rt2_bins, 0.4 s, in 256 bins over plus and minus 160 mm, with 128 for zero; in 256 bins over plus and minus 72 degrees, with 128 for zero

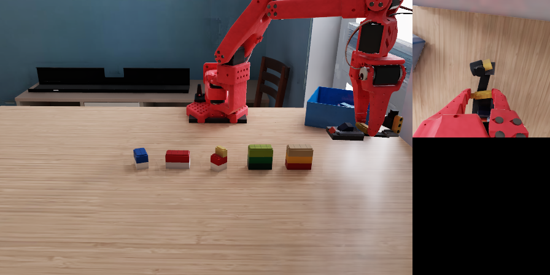R 167 195 60, 0 0 -100, 99 11 -1, 26. Camera 652 -14 245, -92 -1 -40, -1 100 0

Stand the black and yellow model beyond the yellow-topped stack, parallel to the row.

0 155 55 128 128 128 126 211
